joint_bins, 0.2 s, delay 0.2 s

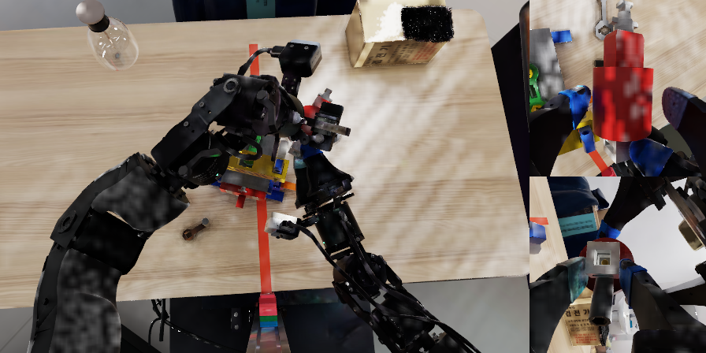R joints -12 27 -32 100 -65 -19 -12, 313 -69 210, 94 33 1, 6 -18 98, 24. L joints -59 -6 59 71 -69 27 69, 354 -85 213, 19 -48 -86, -42 -83 38, 60. Camera 154 1 750, 22 -2 -98, -5 -100 1

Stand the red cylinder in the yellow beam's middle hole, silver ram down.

128 129 128 130 130 132 128 0 128 111 126 153 127 136 135 167
